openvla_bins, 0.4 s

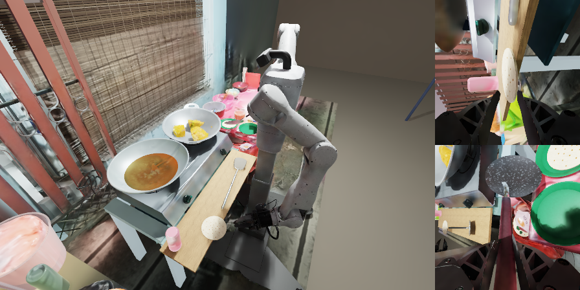R 301 -272 1443, -50 86 9, 29 7 96, 20. L 88 368 925, -97 21 12, 24 75 62, 28. Camera 1103, 0 -78 -62

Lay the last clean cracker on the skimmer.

128 128 128 128 128 128 0 116 138 135 128 128 128 85
